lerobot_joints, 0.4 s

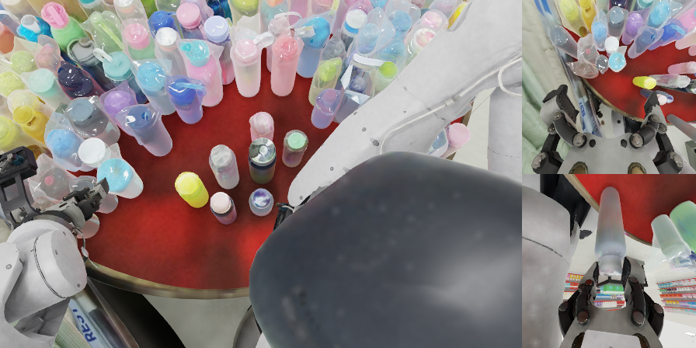R joints 45 -72 -40 -135 60 43 50, 141 -136 234, -26 -22 -94, 63 -78 0, 42. L joints 111 37 -120 -121 -41 33 -27, 465 240 369, 58 -8 -81, -15 -99 -1, 121. Camera 174 51 1037, 20 -14 -97, -57 -82 0
{"right_j1.pos": 45.2, "right_j2.pos": -71.8, "right_j3.pos": -40.1, "right_j4.pos": -134.5, "right_j5.pos": 60.5, "right_j6.pos": 43.4, "right_j7.pos": 49.6, "right_grip.pos": 34, "left_j1.pos": 111.4, "left_j2.pos": 37.2, "left_j3.pos": -119.7, "left_j4.pos": -121.2, "left_j5.pos": -40.7, "left_j6.pos": 32.9, "left_j7.pos": -27.4, "left_grip.pos": 100}

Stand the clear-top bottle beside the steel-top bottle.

{"right_j1.pos": 49.4, "right_j2.pos": -71.7, "right_j3.pos": -39.5, "right_j4.pos": -135.1, "right_j5.pos": 62.9, "right_j6.pos": 41.6, "right_j7.pos": 51.3, "right_grip.pos": 50, "left_j1.pos": 111.4, "left_j2.pos": 37.2, "left_j3.pos": -119.7, "left_j4.pos": -121.2, "left_j5.pos": -40.7, "left_j6.pos": 32.9, "left_j7.pos": -27.4, "left_grip.pos": 100}
